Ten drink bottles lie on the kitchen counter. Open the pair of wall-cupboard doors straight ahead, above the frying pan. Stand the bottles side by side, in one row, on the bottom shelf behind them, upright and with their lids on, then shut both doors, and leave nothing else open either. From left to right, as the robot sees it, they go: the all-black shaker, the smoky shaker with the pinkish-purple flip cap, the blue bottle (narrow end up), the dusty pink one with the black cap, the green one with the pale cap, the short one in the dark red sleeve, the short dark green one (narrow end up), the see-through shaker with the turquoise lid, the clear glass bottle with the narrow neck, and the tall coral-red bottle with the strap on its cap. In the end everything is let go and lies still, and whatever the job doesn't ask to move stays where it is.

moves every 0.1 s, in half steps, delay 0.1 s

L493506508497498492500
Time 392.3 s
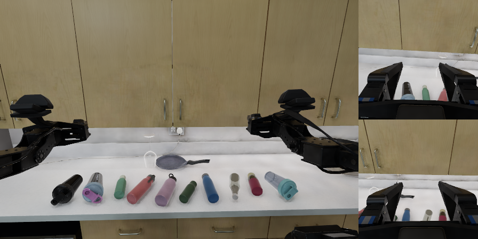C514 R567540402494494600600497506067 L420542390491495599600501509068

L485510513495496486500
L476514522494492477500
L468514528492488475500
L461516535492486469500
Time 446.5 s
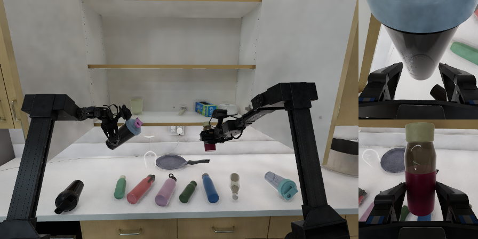C514 R537590476480546587598505520052 L420589475500577564545557431068

R434410523537490509490 L536418503520472467490
R434408527539490509490 L534418503520472467490
R434416527537492509490 L534418505520472467490
R436426529534492507490 L534418505520472467490
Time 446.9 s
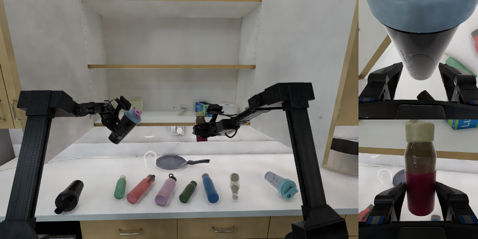C514 R526576481473524593596505527052 L424580476501571570570549449068

R440438528532492506490 L532420504521474465490
R442438526532492506490 L532420504523474466490
R450442524530494506490 L530422506523474466490
R450444522528496506490 L531422508523476466490
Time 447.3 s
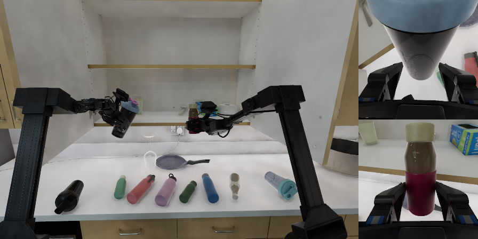C514 R518568484469510595595504531052 L427573477502566575586538465068

R454448519523496508490 L531424508520478467490
R457452517521496508490 L527426510520478467490
R463458515520496505490 L525430512520480469490
R467458514520496505490 L523430514520482471490
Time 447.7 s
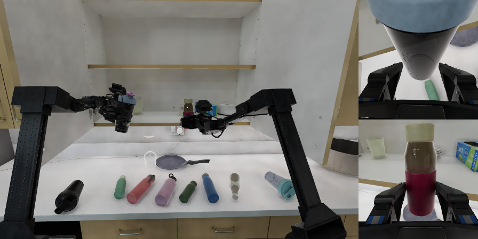C514 R511562488467496594594503533052 L430567479502560580597518484068

R471460512518498503490 L521434514520486477490
R473464510516498503490 L521432516520488479490
R480472505512498503490 L519434515519492483490
R486478501508498503490 L517438515519494485490
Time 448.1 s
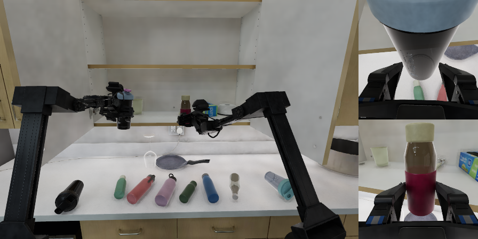C514 R508558490466490594594502534052 L431564481502556583600506494068

R490482499506498502490 L515448511515498491490
R492482499 L516454507512500497490
R490484499 L514458505510502499490
R492484499 L514458505510502499490
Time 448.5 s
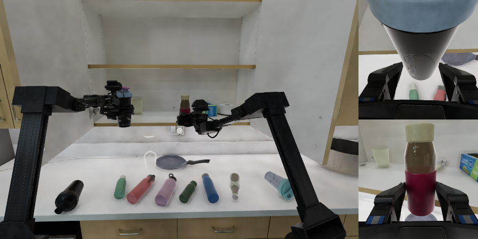C514 R508558490466488593594501534052 L432562482502553585600501497068

R494486500 L512460505510502499490
R494492500 L512460505510502501490
R496496500 L512466503508502501490
L508470501
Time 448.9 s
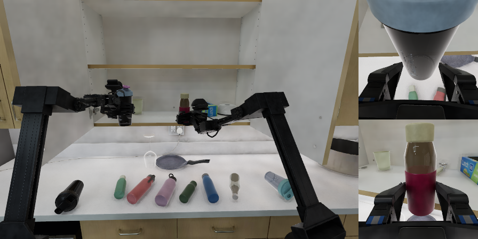C514 R507556490466487593594502535052 L432560482502552586600501497068

L502478500
L498488500
hold
hold
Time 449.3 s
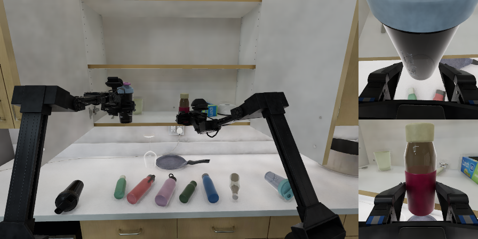C514 R507556490466487593594502535052 L433556482503550587600501496068

hold
R503498518 L504500522506500500490
R505496536498500498490 L509500547512500499490
R510498555 L513510571512500499490
R513498563496502498490 L516532581506502500490
